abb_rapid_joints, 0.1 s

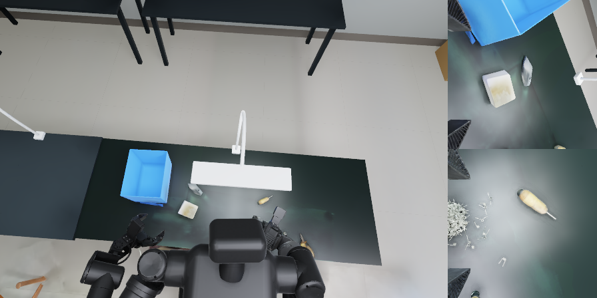R joints 42 -5 -2 -146 -69 59 -65, 201 -193 72, 36 -6 -93, -40 -91 -10, 108. L joints 90 25 48 -144 26 11 -35, 158 333 190, 56 -41 -72, -58 -81 1, 108. Camera 51 36 1382, 38 1 -92, 7 -100 2
T_ROB_R: MoveAbsJ [42.5,-4.8,-1.6,-145.5,-69.3,58.8,-65.4], vmax, fine, tool0;
T_ROB_R: g_MoveTo 108.0;
T_ROB_L: MoveAbsJ [89.6,25.3,47.7,-144.3,25.9,10.6,-34.6], vmax, fine, tool0;
T_ROB_L: g_MoveTo 108.0;

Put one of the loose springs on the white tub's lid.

T_ROB_R: MoveAbsJ [34.4,-8.8,-2.7,-141.8,-80.6,70.9,-72.8], vmax, fine, tool0;
T_ROB_R: g_MoveTo 68.5;
